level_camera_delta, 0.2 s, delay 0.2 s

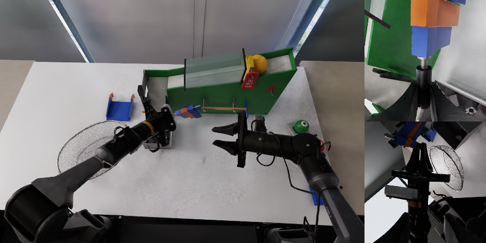R 89 583 251, -87 38 32, 7 73 -68, 36. L -75 691 372, 38 63 67, 36 57 -74, 14. Camera 875, -2 89 46, 100 2 0

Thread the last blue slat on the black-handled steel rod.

R500500500500500500501 L446494523505502527486
